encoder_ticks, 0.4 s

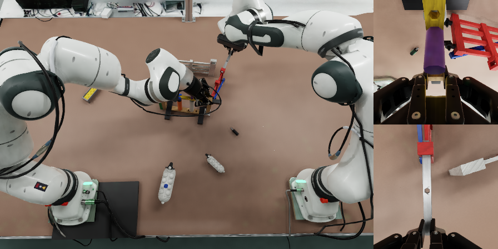R joints 23 40 5 -83 -4 123 -126, 638 -200 130, -1 -1 -100, 42 91 -2, 12. L joints -20 32 -39 -116 -41 165 -93, 359 -80 154, -11 -63 -77, 99 -17 -1, 25. Camera -85 30 1055, 34 0 -94, -1 -100 0
2313,2501,2100,1103,2007,3445,615,12,1822,2407,1604,728,1583,3920,995,25

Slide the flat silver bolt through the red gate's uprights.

2329,2461,2102,1034,2008,3472,637,0,1822,2407,1604,728,1583,3920,995,0
